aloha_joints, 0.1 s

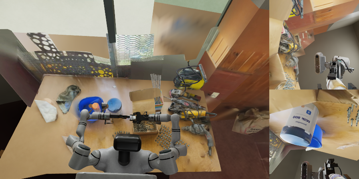R joints 24 106 -75 -89 -84 -90 278, 318 -28 271, 9 94 -33, -97 0 -26, 34. L joints -27 -106 89 59 59 87 -158, 319 5 271, 0 -100 0, -26 0 97, 58. Camera -140 -41 1419, 53 0 -85, 5 -100 2
[-0.469, -1.850, 1.554, 1.022, 1.027, 1.521, -2.755, 0.91, 0.416, 1.852, -1.314, -1.555, -1.472, -1.579, 4.846, 0.53]

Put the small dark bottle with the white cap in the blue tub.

[-0.467, -1.851, 1.556, 1.030, 1.030, 1.517, -2.759, 0.90, 0.416, 1.852, -1.314, -1.555, -1.472, -1.579, 4.846, 0.00]
